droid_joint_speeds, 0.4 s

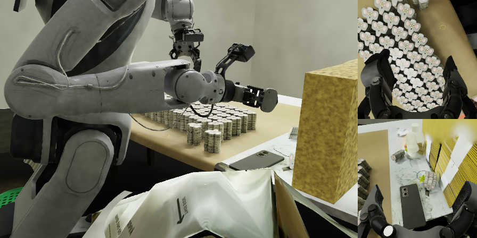R joints -126 -79 97 -136 -79 -4 15, 362 -248 218, 97 12 -23, 13 -99 2, 121. L joints 6 -22 -2 -121 21 -44 -49, 303 151 221, -5 -46 -89, -99 14 -2, 78. Camera -144 -983 439, 33 89 -31, 94 -35 0

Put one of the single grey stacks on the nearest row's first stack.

[0.00, 0.00, 0.00, 0.00, 0.00, 0.00, 0.00, 0.00, -1.71, -1.33, 2.02, 0.11, 0.29, 0.61, 1.36, 0.43]
